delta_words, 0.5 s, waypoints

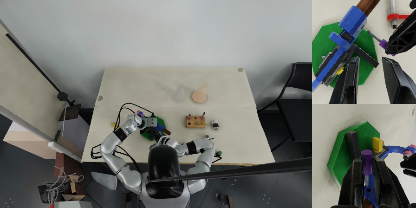R -32 955 363, -55 68 49, -48 -74 48, 11. L -54 916 398, 47 88 1, -2 2 -100, 27. Camera 1053, -2 85 53, 100 3 0

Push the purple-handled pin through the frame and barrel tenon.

R right 6 away 8 tipaway 0 close 11 L right 0 open 2
